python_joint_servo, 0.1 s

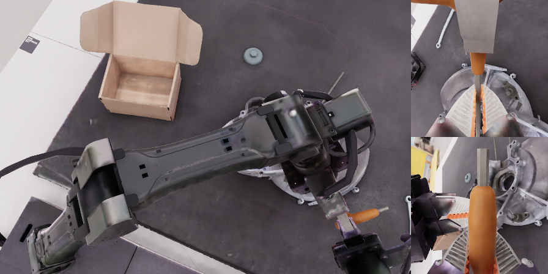R joints 13 42 26 -15 -17 53, 268 -193 204, 78 41 -48, -17 -60 -78, 18. L joints -46 130 123 -56 26 89, 316 -166 181, -6 -60 -80, -62 65 -44, 5. Camera 134 3 750, 31 12 -94, 37 -93 0
right.servo_j([0.227, 0.728, 0.460, -0.269, -0.298, 0.926])
right.gripper.move(0.018)
left.servo_j([-0.808, 2.270, 2.155, -0.983, 0.458, 1.555])
left.gripper.move(0.005)

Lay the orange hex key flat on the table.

right.servo_j([0.227, 0.727, 0.458, -0.258, -0.298, 0.927])
right.gripper.move(0.046)
left.servo_j([-0.809, 2.267, 2.150, -0.982, 0.454, 1.560])
left.gripper.move(0.000)
